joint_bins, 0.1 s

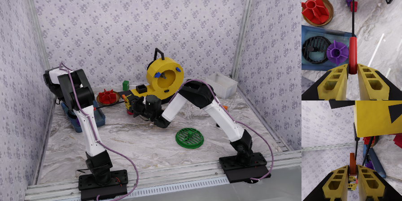R joints 53 137 75 65 15 95, 403 169 128, 78 63 3, -4 10 -99, 14. L joints 26 108 89 -74 29 91, 341 390 135, 18 -45 -88, -89 -45 5, 18. Camera -735 226 941, 80 -13 -58, -16 -99 0

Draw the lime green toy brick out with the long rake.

128 128 128 128 128 128 0 127 128 128 129 129 128 0
